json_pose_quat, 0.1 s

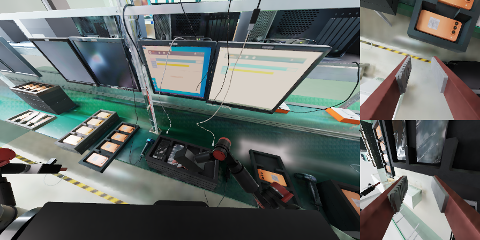R 369 28 195, 19 62 -76, -23 -73 -65, 35. L 339 739 149, 35 1 -94, 3 -100 0, 30. Base. Head 0 41. Camera 108 -3 789, 73 2 -68, 3 -100 -1
{"right": {"position": [0.369, 0.028, 0.195], "rotation": [0.340, -0.928, 0.142, -0.051], "gripper": 0.035}, "left": {"position": [0.339, 0.739, 0.149], "rotation": [0.002, -0.984, -0.013, -0.176], "gripper": 0.030}, "base": [0.000, 0.000, 0.000], "head": [0.000, 0.720]}

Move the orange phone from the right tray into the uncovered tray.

{"right": {"position": [0.369, 0.028, 0.194], "gripper": 0.036}, "base": [-0.009, 0.002, 0.000], "head": [0.000, 0.719]}
